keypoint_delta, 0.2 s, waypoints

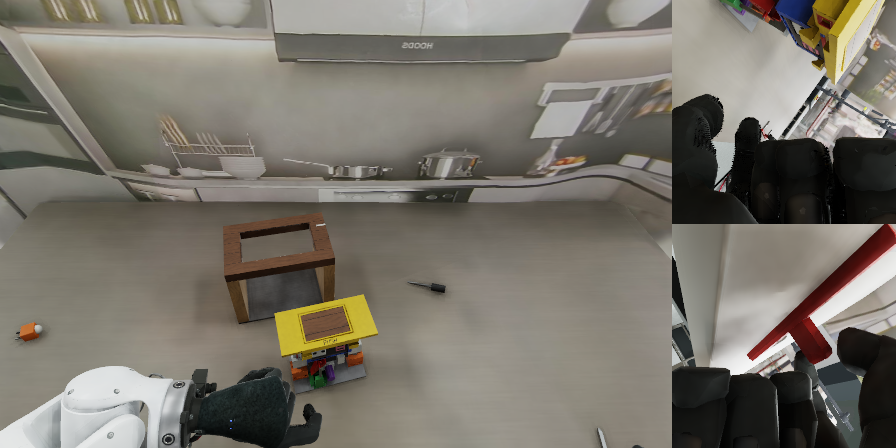R 504 660 181, 10 29 95, -99 -7 12, 23, tips -19 -131 178, -18 -169 177, -15 -132 119, 0 -126 108, 13 -127 98. L -46 570 201, 39 91 16, 90 -41 15, 19, tips -7 141 187, -8 169 181, -9 142 118, 2 139 106, 16 129 87. Camera 694, 1 69 72, 100 -1 0

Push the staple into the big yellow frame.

R500505501495500500504501499t500500500l500500500 L500500500495502500503498501t500500500
